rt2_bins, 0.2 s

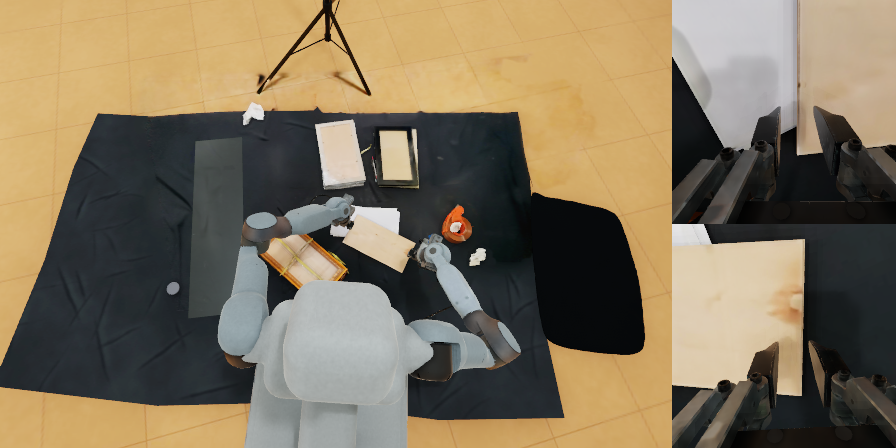R 363 -343 61, 17 10 -98, -36 -92 -15, 26. L 490 -33 61, 6 -18 -98, -41 -90 14, 26. Camera 50 15 1450, 31 0 -95, 6 -100 2

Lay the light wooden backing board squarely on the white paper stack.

0 128 128 124 128 132 127 193 128 121 123 127 133 128 193
